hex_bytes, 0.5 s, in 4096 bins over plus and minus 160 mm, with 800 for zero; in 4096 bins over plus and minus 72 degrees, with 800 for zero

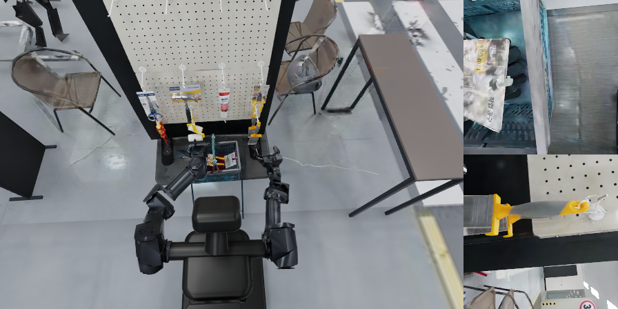R 203 1290 726, -24 1 97, 96 11 24, 107. L -155 1360 676, 5 97 25, -5 -24 97, 71. Camera 1505, 1 89 46, 100 -1 0

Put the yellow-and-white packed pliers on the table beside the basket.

8008008008008008000007FA8356D28037C57E8B71
